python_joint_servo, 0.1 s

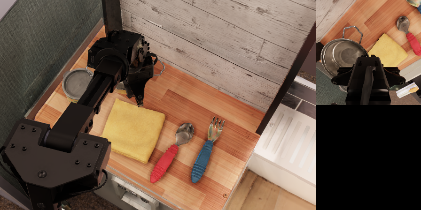R joints 17 16 16 1 58 55, 318 91 76, 1 1 -100, -64 -77 -1, 8. Camera 26 -142 835, 35 21 -91, 53 -85 0
arm.servo_j([0.299, 0.273, 0.284, 0.009, 1.019, 0.962])
arm.gripper.move(0.008)

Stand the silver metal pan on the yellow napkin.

arm.servo_j([0.212, 0.150, 0.513, 0.012, 0.910, 0.662])
arm.gripper.move(0.000)
